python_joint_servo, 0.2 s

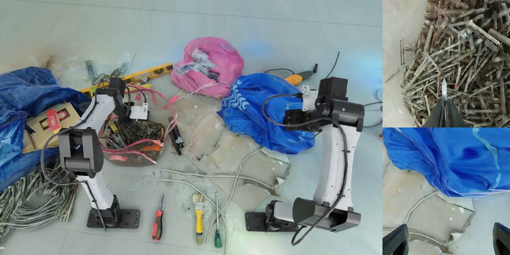R joints -12 77 100 -86 -6 -10, 271 -349 310, 47 1 -88, 0 -100 -2, 76. L joints -2 106 87 -58 12 86, 394 263 112, 20 -22 -95, -98 -3 -20, 4. Camera -151 0 956, 52 1 -85, 2 -100 0
right.servo_j([-0.206, 1.345, 1.748, -1.499, -0.105, -0.174])
right.gripper.move(0.076)
left.servo_j([-0.029, 1.854, 1.514, -1.016, 0.217, 1.510])
left.gripper.move(0.004)

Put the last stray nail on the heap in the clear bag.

right.gripper.move(0.077)
left.servo_j([0.059, 1.927, 1.445, -0.840, 0.231, 1.634])
left.gripper.move(0.000)
